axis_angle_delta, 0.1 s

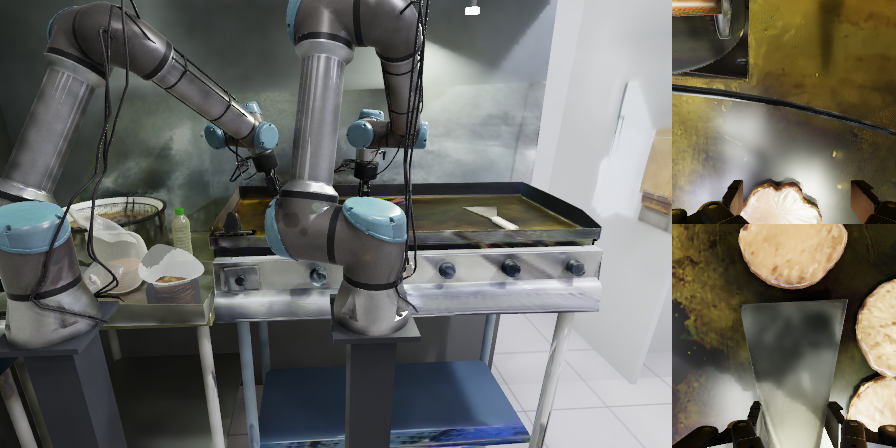R 556 -354 46, 1 7 -100, 100 -9 1, 53. L 582 -83 77, 2 -28 -96, 100 6 1, 87. Camera -678 -193 465, 94 -6 -35, -6 -100 0

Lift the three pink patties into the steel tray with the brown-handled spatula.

right position: 0.0 0.0 0.0; gripper: 1.3
left position: -0.8 -2.9 -4.1; rotation: -0.08 0.06 -0.99 6.3
